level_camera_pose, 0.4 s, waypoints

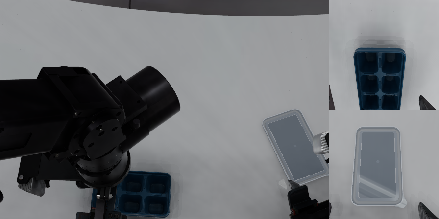R 224 637 179, -21 77 60, 94 0 34, 87. L -67 603 160, 0 100 0, 6 0 100, 87. Camera 684, 0 91 41, 100 0 0
R556659295479577560594500534087 L483651290500600500506500600087

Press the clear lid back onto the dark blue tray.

R554665299479577560594500533088 L483650290500600500506500600088
